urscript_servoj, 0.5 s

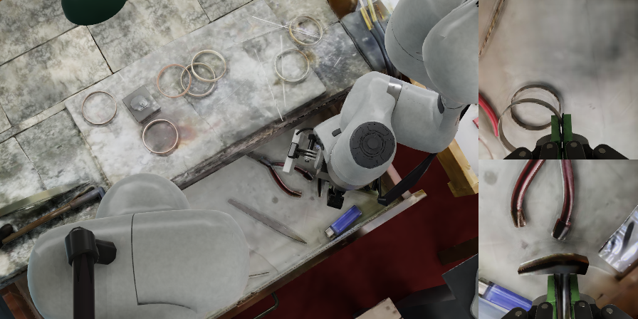R joints -1 51 9 -131 -125 171 85, 323 -174 -171, 6 1 -100, 70 -71 3, 14. L joints -23 48 0 -146 -5 202 -97, 376 164 -149, 14 -1 -99, 97 -18 14, 4. Camera 157 136 1275, 20 -11 -97, -49 -87 0
servoj([-0.0252, 0.8964, 0.1635, -2.2872, -2.1791, 2.9900, 1.4868]) # right
rq_move(215) # right
servoj([-0.4095, 0.8456, 0.0041, -2.5417, -0.0953, 3.5309, -1.6856]) # left
rq_move(243) # left

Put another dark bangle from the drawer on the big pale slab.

servoj([0.2196, 0.4665, -0.0045, -2.5796, -1.4044, 3.0550, 0.8436]) # right
rq_move(255) # right
servoj([-0.4931, 0.3944, 0.0620, -2.7797, -0.1712, 3.3145, -1.6442]) # left
rq_move(255) # left
